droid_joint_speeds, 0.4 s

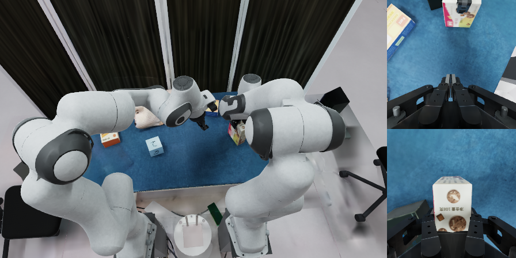R joints 0 -2 -4 -148 -1 146 108, 442 -282 129, 0 -1 -100, -40 92 -1, 40. L joints 87 20 -126 -144 16 144 -31, 378 -80 238, 11 -23 -97, -90 -43 0, 1. Camera -198 -5 1105, 54 -3 -84, -7 -100 -1

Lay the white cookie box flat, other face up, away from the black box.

[0.00, -0.15, 0.01, 0.03, -0.01, -0.18, 0.02, 1.00, 0.00, 0.00, 0.00, 0.00, 0.00, 0.00, 0.00, 1.00]
